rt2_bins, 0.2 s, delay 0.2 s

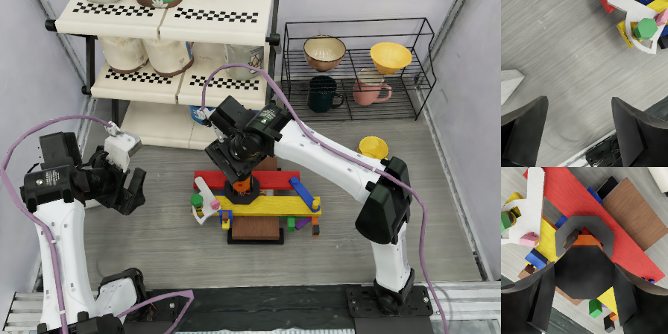R 280 50 187, 36 31 -88, 67 -74 1, 58. L 208 295 226, 56 -37 -74, -56 -83 0, 70. Camera -193 21 953, 53 0 -85, -2 -100 -1

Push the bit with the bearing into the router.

0 128 128 128 128 128 128 212 128 128 128 128 128 128 82
